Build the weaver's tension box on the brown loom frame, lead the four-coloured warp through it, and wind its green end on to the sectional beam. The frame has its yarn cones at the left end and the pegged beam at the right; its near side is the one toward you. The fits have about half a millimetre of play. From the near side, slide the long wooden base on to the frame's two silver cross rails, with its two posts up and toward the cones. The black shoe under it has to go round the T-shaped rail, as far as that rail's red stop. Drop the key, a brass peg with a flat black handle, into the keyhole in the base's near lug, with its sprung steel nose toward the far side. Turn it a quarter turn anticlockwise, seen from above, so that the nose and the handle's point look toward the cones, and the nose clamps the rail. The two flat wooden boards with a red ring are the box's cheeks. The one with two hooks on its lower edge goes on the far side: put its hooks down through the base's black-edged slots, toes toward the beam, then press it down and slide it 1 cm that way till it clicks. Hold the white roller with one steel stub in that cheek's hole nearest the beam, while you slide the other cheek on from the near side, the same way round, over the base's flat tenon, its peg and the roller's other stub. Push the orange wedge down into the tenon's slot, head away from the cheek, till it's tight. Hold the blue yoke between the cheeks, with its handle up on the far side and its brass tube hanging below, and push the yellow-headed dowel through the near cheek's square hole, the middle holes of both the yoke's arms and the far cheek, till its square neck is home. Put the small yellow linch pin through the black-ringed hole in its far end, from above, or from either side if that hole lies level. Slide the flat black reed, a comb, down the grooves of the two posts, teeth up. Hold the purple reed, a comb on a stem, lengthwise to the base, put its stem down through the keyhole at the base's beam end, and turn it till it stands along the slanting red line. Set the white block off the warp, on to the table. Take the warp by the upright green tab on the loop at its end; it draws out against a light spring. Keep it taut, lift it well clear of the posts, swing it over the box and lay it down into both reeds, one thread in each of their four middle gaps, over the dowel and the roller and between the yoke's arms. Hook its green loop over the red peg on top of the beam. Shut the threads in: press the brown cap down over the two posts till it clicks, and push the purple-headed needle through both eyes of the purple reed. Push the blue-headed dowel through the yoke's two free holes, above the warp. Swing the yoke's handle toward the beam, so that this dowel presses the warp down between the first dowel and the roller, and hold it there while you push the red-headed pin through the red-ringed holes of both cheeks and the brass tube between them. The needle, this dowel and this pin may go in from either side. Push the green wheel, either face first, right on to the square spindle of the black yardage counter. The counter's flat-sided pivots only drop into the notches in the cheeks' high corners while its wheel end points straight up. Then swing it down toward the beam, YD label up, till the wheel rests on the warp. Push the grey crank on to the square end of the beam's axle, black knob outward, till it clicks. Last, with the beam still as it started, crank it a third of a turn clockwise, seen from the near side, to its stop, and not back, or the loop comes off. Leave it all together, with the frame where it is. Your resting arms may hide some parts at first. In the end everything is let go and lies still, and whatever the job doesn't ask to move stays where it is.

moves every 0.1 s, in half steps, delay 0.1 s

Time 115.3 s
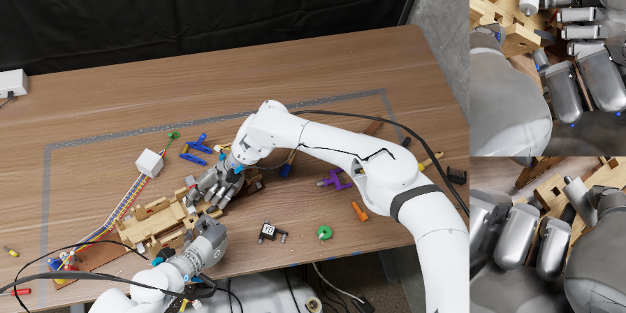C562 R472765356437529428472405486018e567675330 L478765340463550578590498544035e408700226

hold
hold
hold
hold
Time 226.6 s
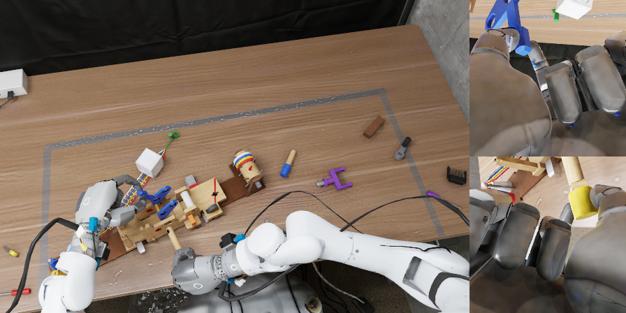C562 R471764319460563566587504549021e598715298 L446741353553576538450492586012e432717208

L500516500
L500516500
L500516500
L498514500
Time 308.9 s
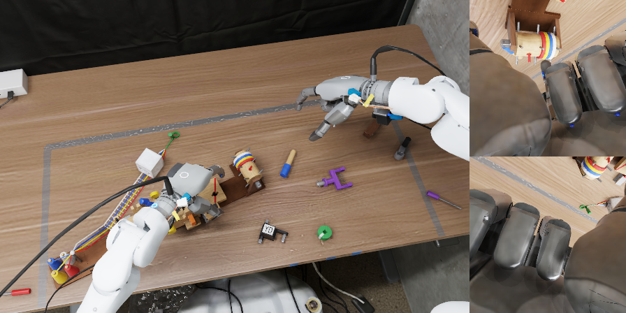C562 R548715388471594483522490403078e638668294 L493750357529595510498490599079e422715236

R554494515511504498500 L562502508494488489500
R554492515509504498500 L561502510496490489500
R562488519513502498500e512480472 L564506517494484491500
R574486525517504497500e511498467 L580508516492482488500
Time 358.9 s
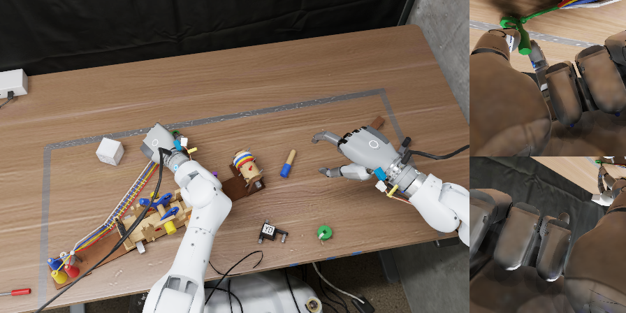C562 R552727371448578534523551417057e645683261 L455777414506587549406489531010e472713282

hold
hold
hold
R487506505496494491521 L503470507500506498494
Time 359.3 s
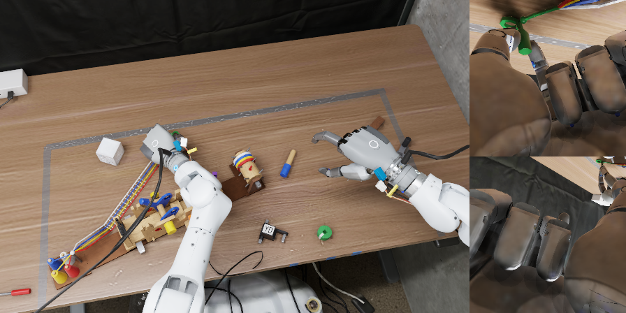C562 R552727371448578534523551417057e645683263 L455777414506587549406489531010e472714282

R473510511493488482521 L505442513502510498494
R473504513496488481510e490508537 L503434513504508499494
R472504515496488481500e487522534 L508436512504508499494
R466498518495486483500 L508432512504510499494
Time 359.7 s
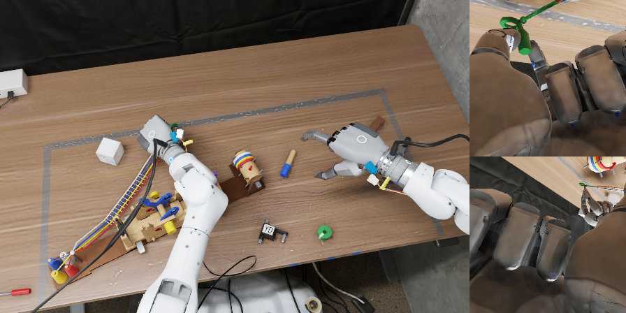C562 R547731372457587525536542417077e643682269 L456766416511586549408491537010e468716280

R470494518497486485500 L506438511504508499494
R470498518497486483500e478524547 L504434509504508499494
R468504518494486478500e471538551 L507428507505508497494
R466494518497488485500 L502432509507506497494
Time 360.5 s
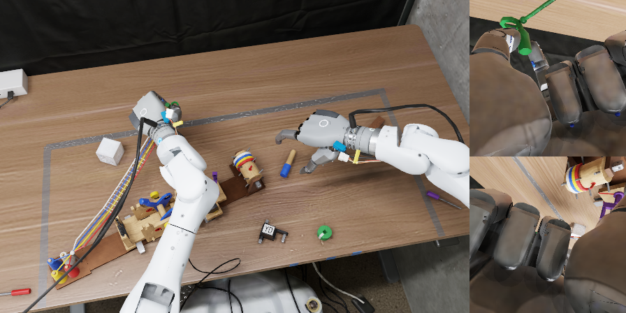C562 R535734376477597510560522423077e633689289 L458741418518583553410491544010e459717278

R466502518494486480500 L506428493507502495494
R466498518495486483500 L507434493507502497494e480498500
R479492514499492494500 L515436489509506498494
R492492509 L522430482509508496494
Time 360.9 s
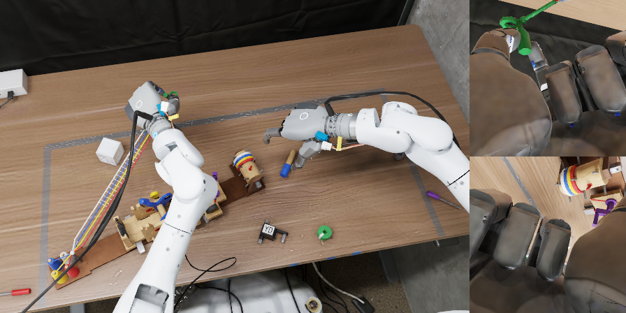C562 R530734379487599505568512428077e627691298 L459729416521580556411492545009e456717277

L520440484507508495494
L528448475507510497494
L536452462507514497494
L536460464505512497494
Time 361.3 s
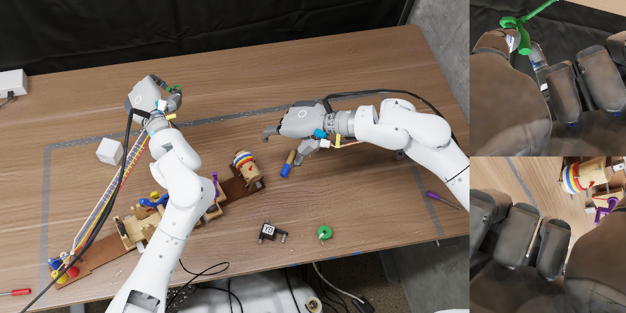C562 R530734379487599505568512428077e626691299 L464718411528577558414492551009e452718275

L539470461504514499494e498516471
L548472457504518499494e499520465
L543482460503516496494
L541484457502514498494
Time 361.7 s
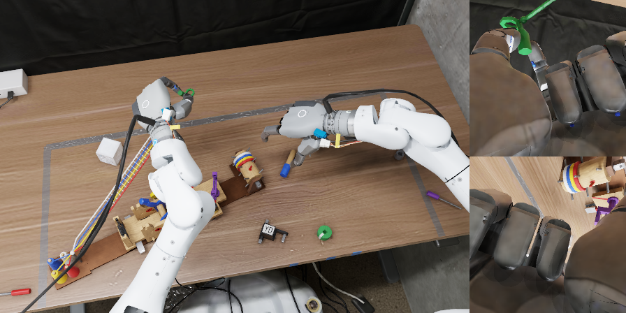C562 R530734379487599505568512428077e626691299 L472713403534575556420492559009e450720269

L546484452502518498494
L546490456500516498494
L544494454500516500494
L549494449502518500494
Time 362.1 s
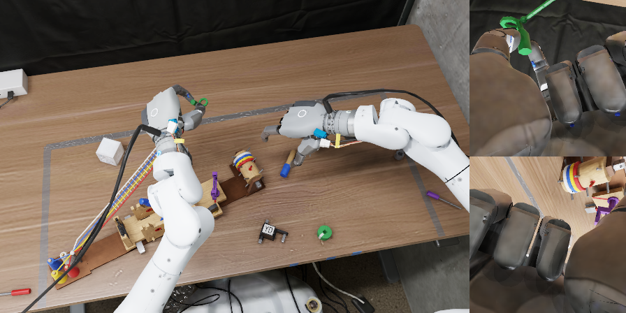C562 R530734379487599505568512428077e626691299 L480711395541575552427492568009e447722263

L544496454502518500494
L546504452500518500494
L547506448500518500494
L542506453498516500494
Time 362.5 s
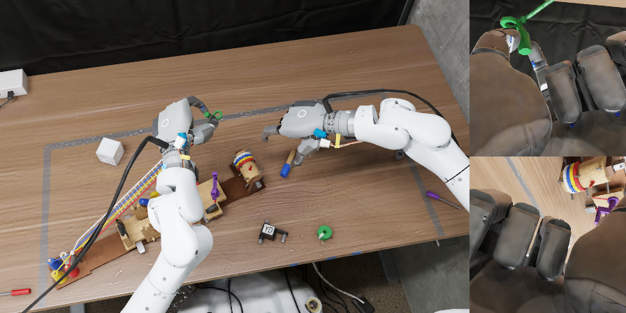C562 R530734379487599505568512428077e626691299 L489711385546575548436492576009e444724257

L546516456498516502494
L550524455500516502494
L545526460498514502494
L540540473497512504494
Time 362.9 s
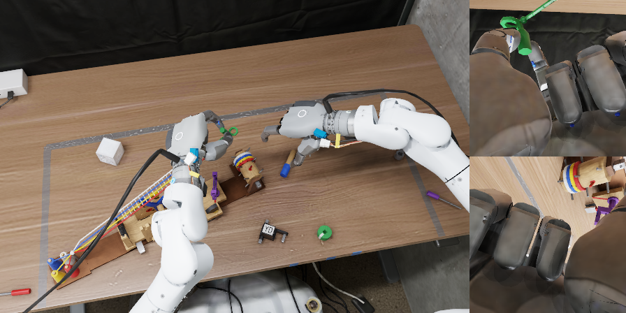C562 R530734379487599505568512428077e626691299 L497715377550576541444492582009e443725251

L540552484497510505494
L535554487495506505494
L529556496497504505494
L524556505499502506494
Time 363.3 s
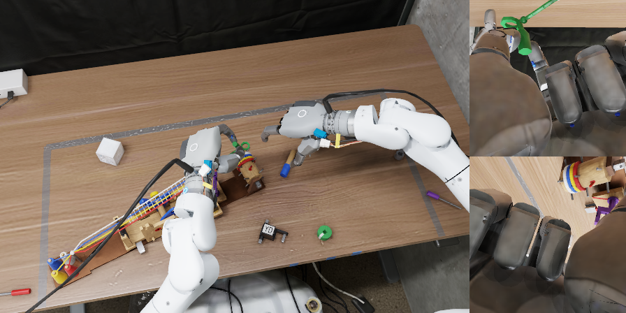C562 R530734379487599505568512428077e626691299 L503724376548579538448491585009e443726248

L524558505495502505494
L516534501
L512522502500500502494
L511520506
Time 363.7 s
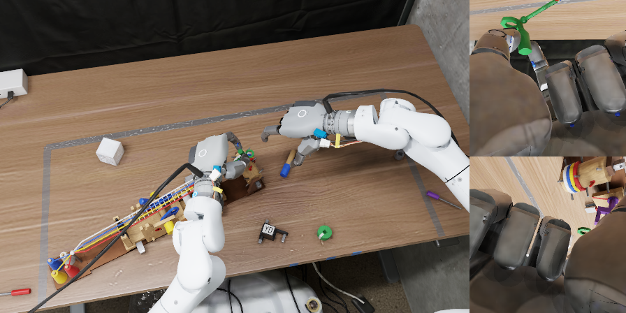C562 R530734379487599505568512428077e626691299 L505733376546581536448491585009e445726248

L514526503500502502494
L512524500498502502494
L510516500
L510512502500500502494
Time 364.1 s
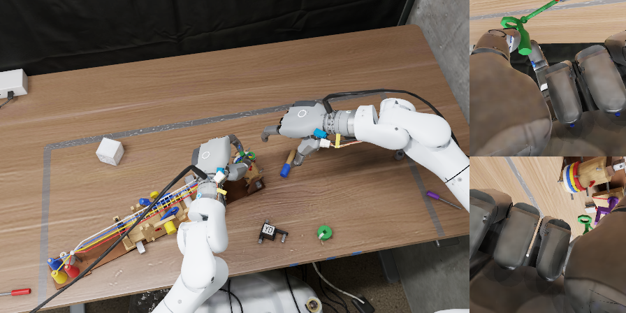C562 R530734379487599505568512428077e626691299 L507738377545582535449491585009e446727248

L510512502
L510512502
L510510502
L510506500
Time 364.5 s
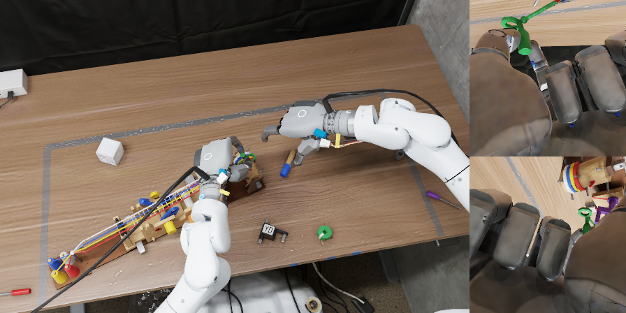C562 R530734379487599505568512428077e626691299 L507741378543583536448491585009e447727248

L508502500
L506498499
L506498499
L506496499
L506496499
L504498499
L504498499
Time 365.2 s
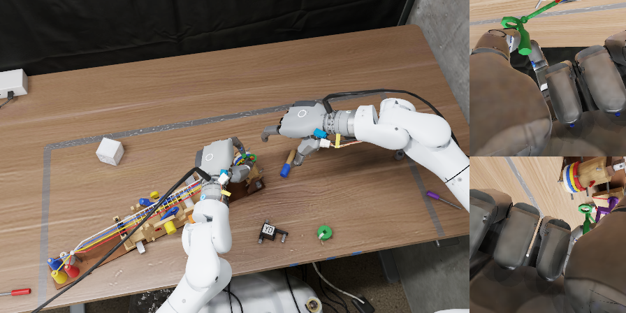C562 R530734379487599505568512428077e626691299 L508741377544583535449491585009e447727248

hold
hold
hold
hold
L502510502494498507494
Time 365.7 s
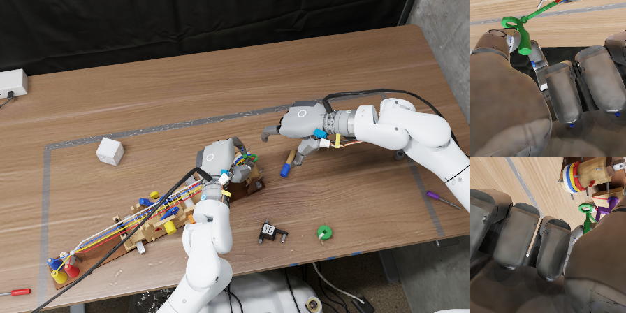C562 R530734379487599505568512428077e626691299 L508741377544582535449491585009e448727249

L501518504491496514494
L505520505491496516494
L507522506491496514494
L505514505494498509494
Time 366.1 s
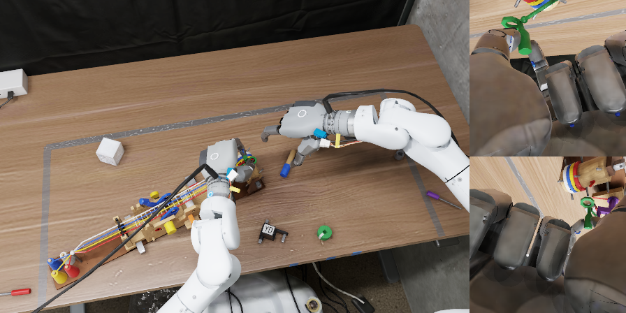C562 R530734379487599505568512428077e626691299 L509745378535589531447491584009e449726253

L503512505494498509494
L501512506494498509494
L503514505494498509494
L501514504494498509494
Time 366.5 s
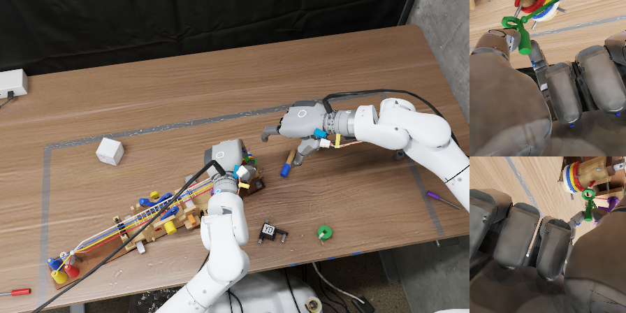C562 R530734379487599505568512428077e626691299 L509748378529592528446492584009e451725258

L503514505494498509494
L501514506494496511494
L501508504496498507494
L502502502
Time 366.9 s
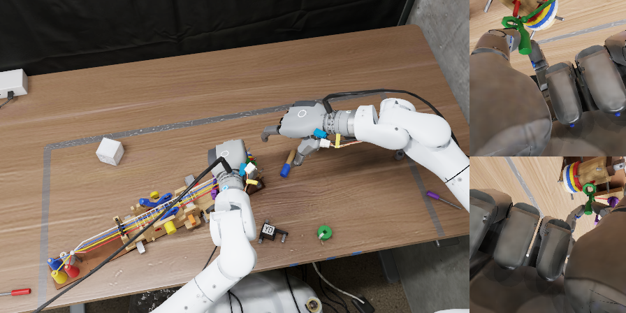C562 R530734379487599505568512428077e626691299 L510751379523594524446492583009e453724262

hold
L496502501
L496500501
hold
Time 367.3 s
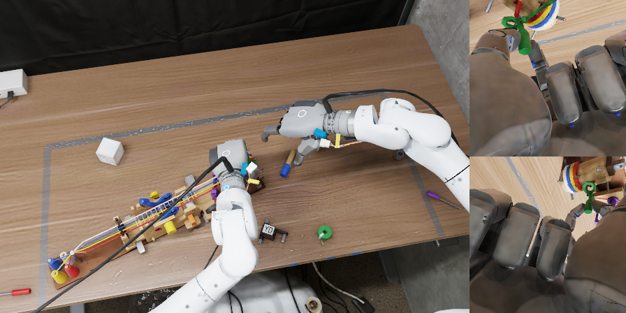C562 R530734379487599505568512428077e626691299 L510751379523594524446492584009e453724262

hold
hold
hold
L498502502
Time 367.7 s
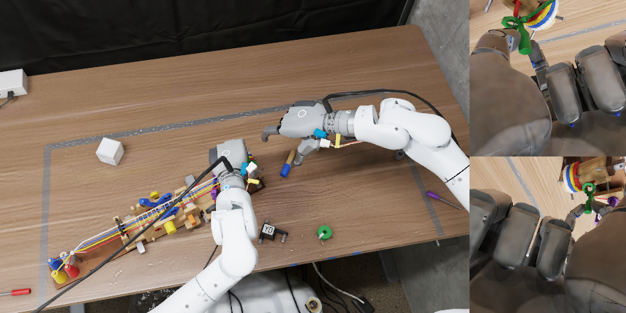C562 R530734379487599505568512428077e626691299 L510751379523594524446492584009e453724262

L498504502
hold
hold
hold
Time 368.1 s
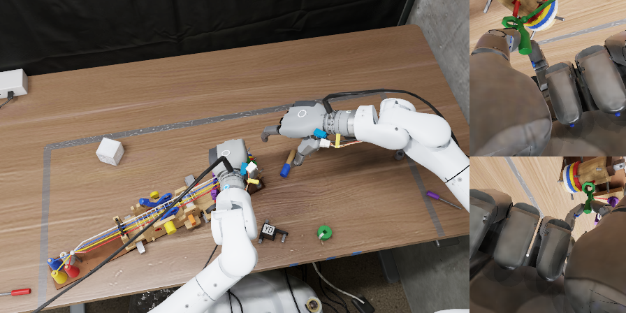C562 R530734379487599505568512428077e626691299 L510751379523594525446491584009e453724262

hold
L498504500
L500508500
L500512498498500500494
L502512498
L500508500
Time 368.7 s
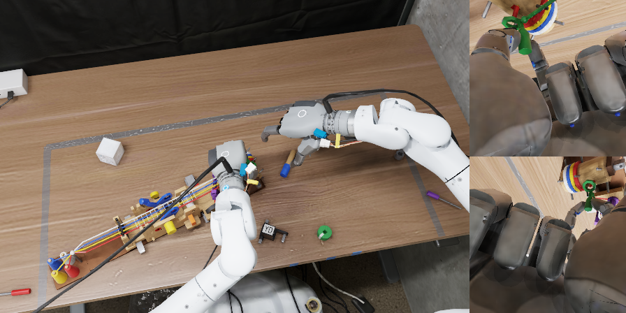C562 R530734379487599505568512428077e626691299 L510753379523594524446492584009e453724262

L500506498
L498506498e509506487
L496508497e507506487
L496508497
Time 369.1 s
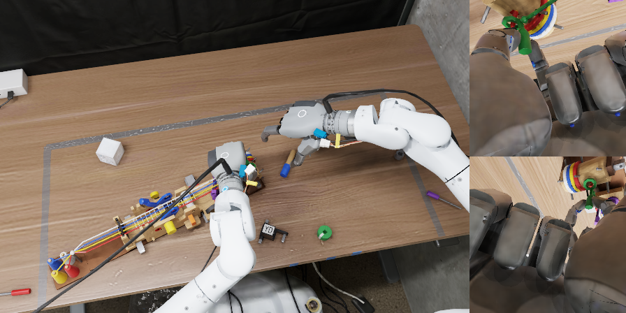C562 R530734379487599505568512428077e626691299 L509754379523594524446492584009e453725260

L496508497
L495506497
L493504494
L495500497
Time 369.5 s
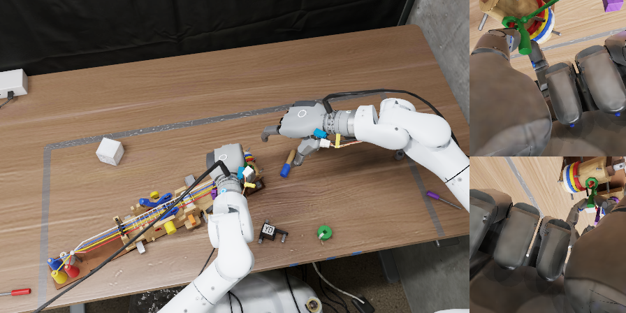C562 R530734379487599505568512428077e626691299 L508755378523594524446492584009e453725259

hold
hold
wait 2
L500500500498500500514
L500500500500500500512
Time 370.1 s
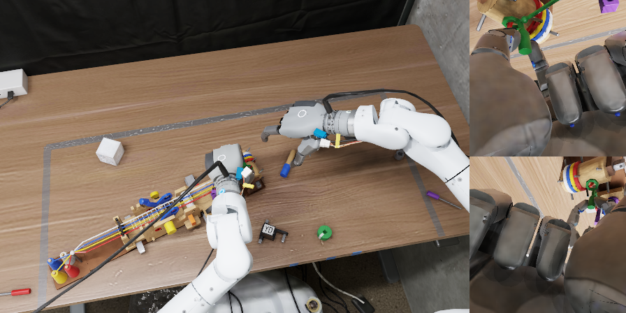C562 R530734379487599505568512428077e626691299 L508755378523594524446492584009e453725259

L500498500500500500521
L500496500500500500514
L500494500500500500506
L500490502
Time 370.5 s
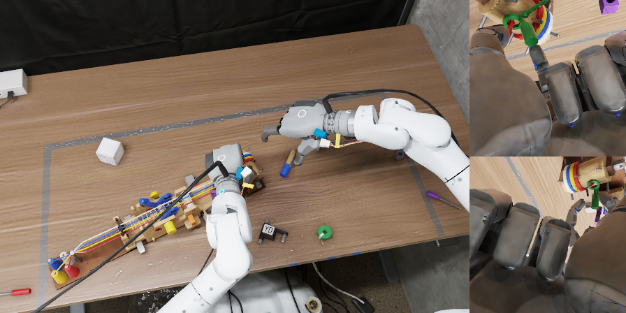C562 R530734379487599505568512428077e626691299 L508755378523594523446493584027e452725259

L500492502
L500494502
hold
hold
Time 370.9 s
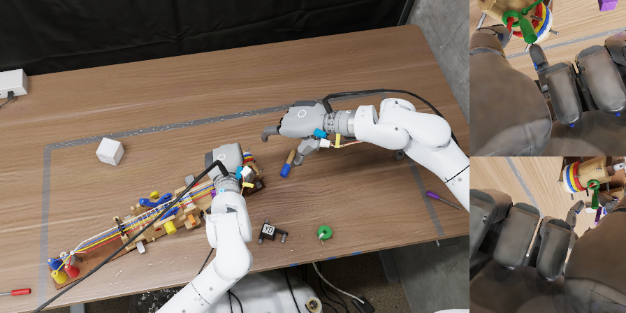C562 R530734379487599505568512428077e627691299 L508754378523594523446493584027e452725259

hold
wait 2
R526504513498514500500 L500470500
R550506526496528499500 L498440500502502500500
R539506518498520500500 L501448504
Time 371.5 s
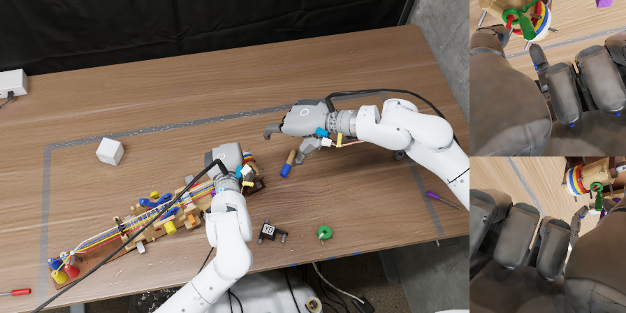C562 R535735382488599505561511422077e628690297 L507749377523595523446493584027e450725259

R536508513498516500516 L480458496510508500531
R545508521496522499516 L461460482514514503531
R556508528494526499507 L445452481518514504514
R554508525496524501500 L439464479514512503500
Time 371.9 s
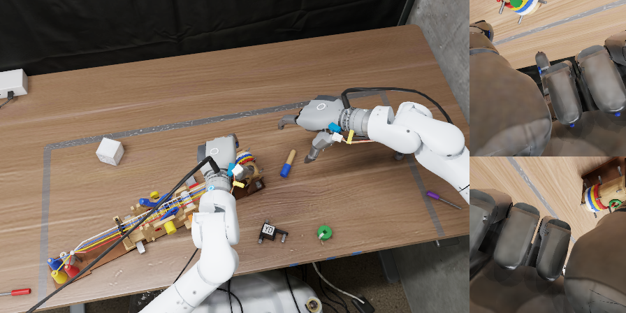C562 R543736386489599504549509414092e632688293 L502740376524592530453484587056e441722256

R556510526496524499500 L430476474512510502500
R556510526496524499500 L424480474512508502500
R536508515496514499500 L447488481508506502500
R537508518496516499500 L447492481506504501500
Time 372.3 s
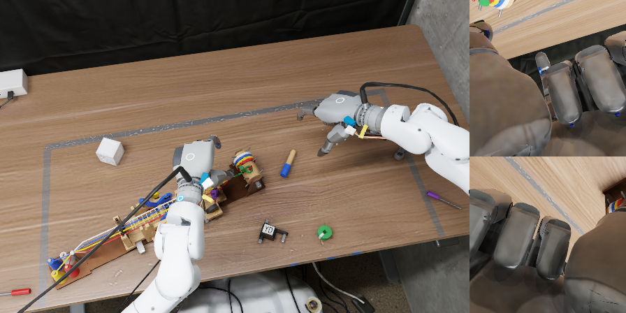C562 R553737391489599504536507407092e634687290 L490736371525590535460477589057e427718244

R548510524496520499500 L440490476508506502500
R560510528496524499500 L422490474509506504500
R541508519496516499500 L442494482505504503500
R541510521496516499500 L442496482505504503500
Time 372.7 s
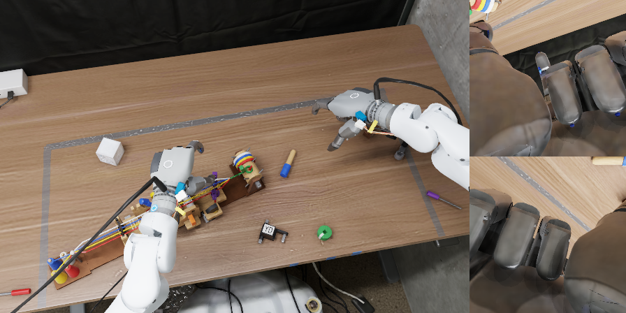C562 R562739396490599503524505403092e635687289 L479734367526589538464472589057e418712234

R548512524496522499500 L440492476508506502500
R559512530496526499500e497514493 L422494472507506504500
R539510518496516499500e495514495 L445498481504504503500
R537510518498516502500 L440500482504502503500
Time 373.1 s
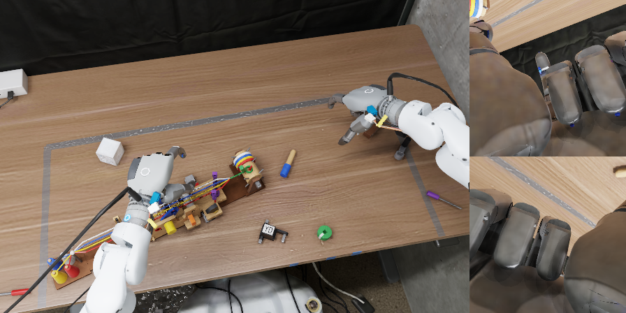C562 R571740401491600501510502401092e635687288 L468732363527587541469468589057e411703225

R546514524496520499500 L438498475506506501500
R556516528496524499500 L420500473507506504500
R535510519498516500500 L440502482
R533512519498516500500 L441502480504502503500
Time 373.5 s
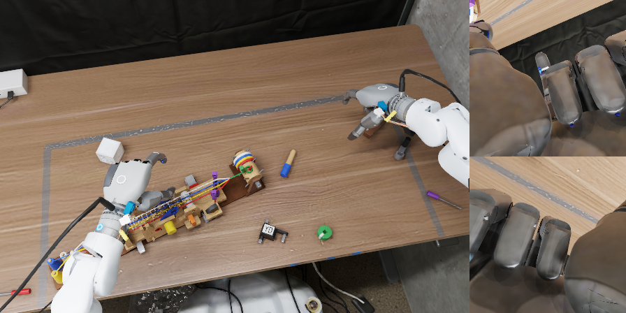C562 R580743406491600501497500400092e634689288 L457731358528586543473464589057e407695217

R542516523496522499500 L438498473506506501500
R550520524494524499500 L420500472508504502500
R531514517496516499500 L442502482
R529514516498516500500 L443502480504502501500
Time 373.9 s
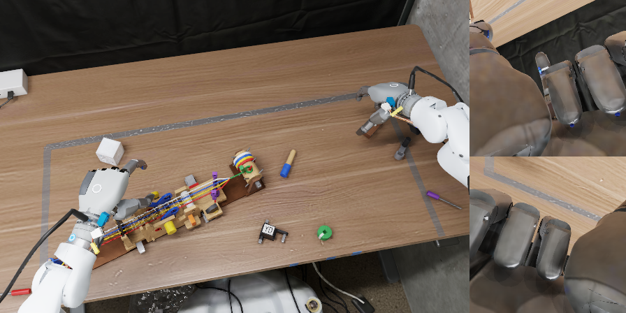C562 R588746410492600500483498402092e633690289 L446731354529584546476460588057e405689212

R535520519496520499500 L438494475506508501500
R541526521496524499500 L420496473506506501500
R523516515498516500500 L440498484
R522518513496516499500 L442498482506502501500
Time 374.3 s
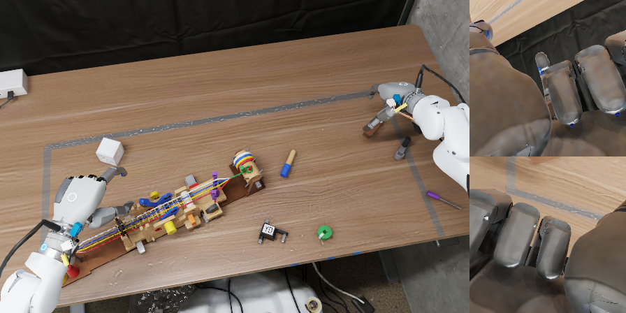C562 R595749414493600499470497405092e631692291 L435730350531582548481456588057e405687209

R529524516496520499500 L438492475508506502500
R533530519496524499500 L422494474508504502500
R518520512496514499500 L448496485
R516528511496520499500 L450494486504504501500
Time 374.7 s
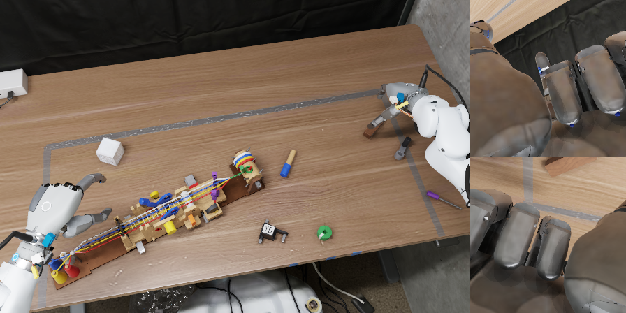C562 R601754417493600497457495410092e627695294 L424728345532580551484452586057e405685208

R525538515496530497500 L445488479508508502500
R515534507496522499500 L447490487506502501500
R503536505496520499500 L474494497
R509538508496524497500 L494496499
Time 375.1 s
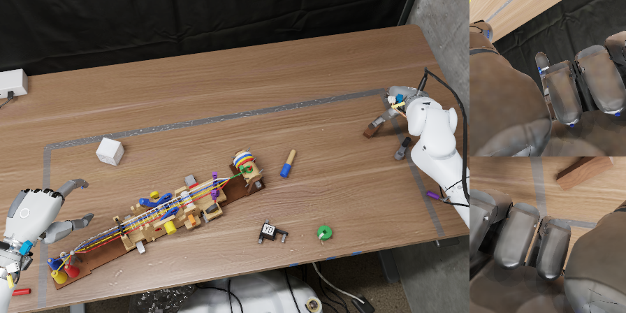C562 R606759419495600497442495419092e623698297 L417728342534579552488449585057e404684210

R502542502496522499500 L498496502
R496534501496512501500 L498496502
R496526501498506500500 L498496500
R500520502
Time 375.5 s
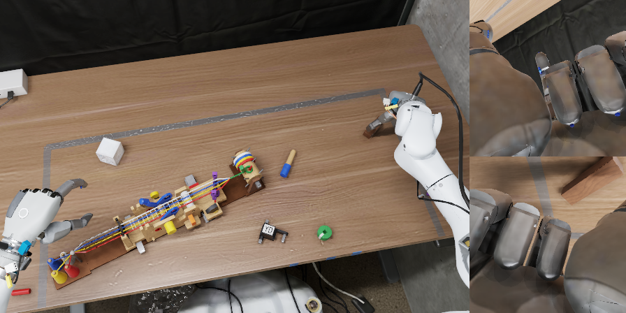C562 R606766420495600495434493426092e618701300 L417727342534578552488449585057e404684210

R498520500
R498518498500502500500
R496518497
R498520498498504500500
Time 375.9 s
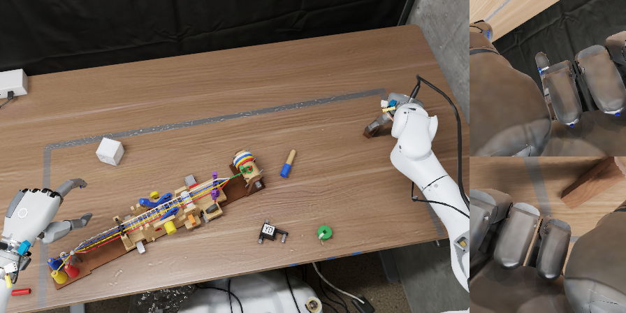C562 R606769420495600496433494426092e616702300 L417727342534578552488449585057e404684210

R501518496
R498508498
R498502500
hold
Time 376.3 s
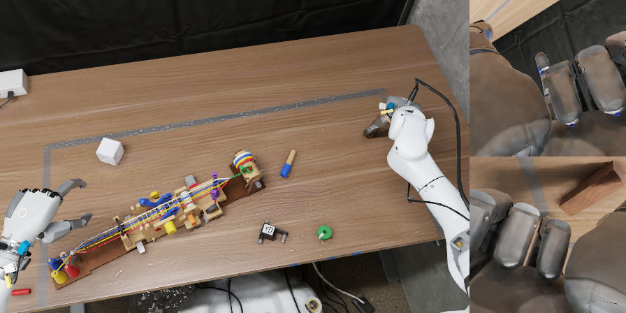C562 R606771419495600495432493427092e616702300 L417727342534578552488449585057e404684210

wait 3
R514480491
R530460482
R529476488
R516504493
R502520492
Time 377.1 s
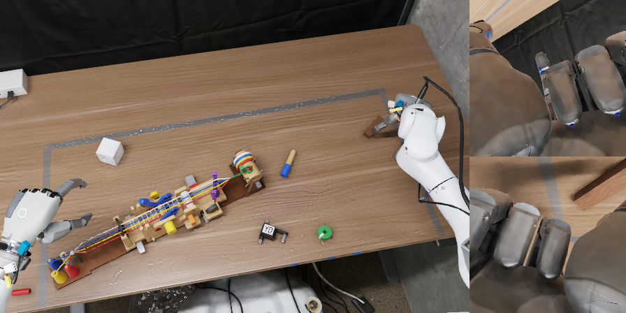C562 R610767418496600496432494427092e619701298 L417727342534578552487449585057e404684210

R501520494
R503516496
R503516496
R503514496
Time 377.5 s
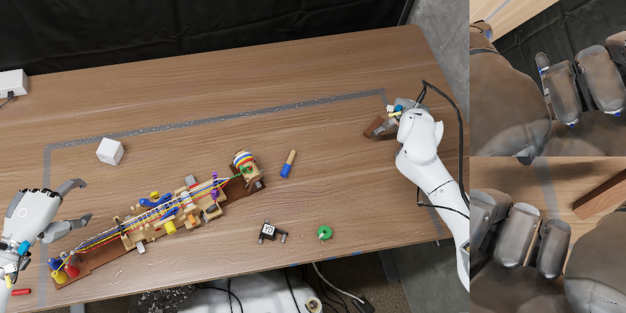C562 R610771417496600495432494427092e619702297 L417727342534578552487449585057e404684210

R500508498
hold
hold
hold
